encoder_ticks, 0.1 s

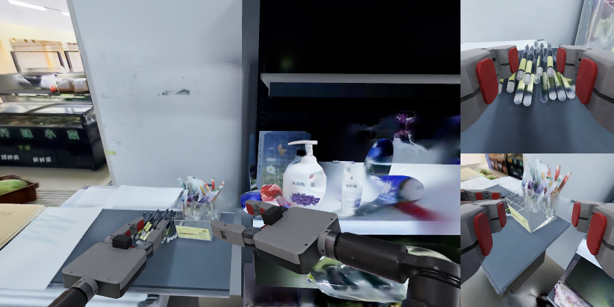R joints -63 95 -158 127 -13 -83 -149, 540 -5 141, 70 61 -38, 66 -75 0, 106. L joints -85 -75 145 -117 58 53 -62, 624 260 36, 96 -16 -23, -18 -98 -6, 64. Torso joints 52. Base. Camera 65 1 546, 91 0 -41, 1 -100 0
1326,3130,246,3490,1905,1105,358,106,1079,1194,3692,716,2711,2653,1339,64,52,0,0,2048

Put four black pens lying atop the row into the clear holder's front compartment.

1326,3130,246,3490,1905,1105,358,106,1081,1194,3689,719,2714,2647,1339,64,52,0,0,2048
